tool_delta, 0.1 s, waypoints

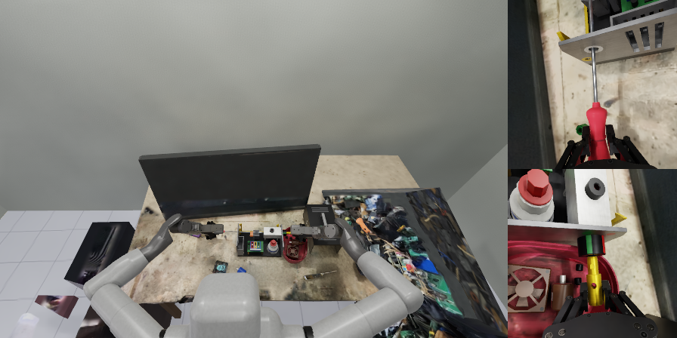R 221 1072 576, -55 75 37, 2 -44 90, 18. L -181 1071 583, 51 79 34, -1 40 -91, 20. Camera 1149, 1 72 70, 100 -1 0

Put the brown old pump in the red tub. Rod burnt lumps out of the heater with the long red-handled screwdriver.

R493500496500502500482 L510501503499501501480
